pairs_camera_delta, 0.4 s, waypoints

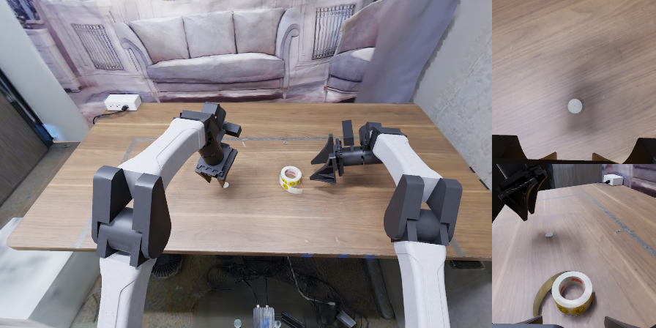R 221 20 780, -92 8 38, 25 -64 73, 74. L -91 55 726, 14 42 90, 92 28 -28, 42. Camera 638, -1 -69 -72

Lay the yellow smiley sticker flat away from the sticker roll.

R: grip=+1 | L: position x=+3 y=-10 z=-4 rotation rx=+2.8 ry=+1.2 rz=-0.5 grip=-1
